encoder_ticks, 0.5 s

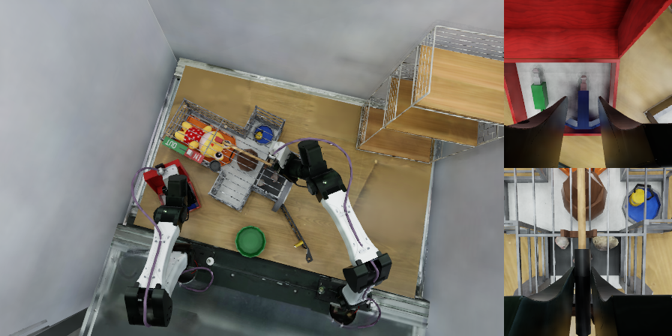R joints 36 117 107 -43 -29 -32, 378 40 161, 15 70 -70, 97 -23 -2, 18. L joints 9 62 33 -34 -14 -24, 213 366 44, 39 30 -87, 60 -80 0, 36. Camera 172 93 1117, 19 4 -98, 23 -97 0
2452,3378,3265,1559,1719,1686,18,2148,2752,2422,1662,1892,1776,36

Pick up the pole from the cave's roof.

2452,3350,3219,1593,1717,1689,30,2152,2765,2399,1695,1902,1783,0
